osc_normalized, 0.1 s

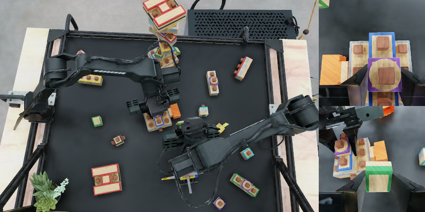R -45 -82 102, 63 33 -70, 24 -94 -23, 31. L 9 12 50, -47 -17 -87, -33 94 0, 31. Camera -223 -13 959, 28 2 -96, 5 -100 0

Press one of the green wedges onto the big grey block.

[-0.035, 0.091, -0.085, -0.061, -0.057, 0.024, 1.00, 0.000, 0.000, 0.000, 0.000, 0.000, 0.000, 1.00]
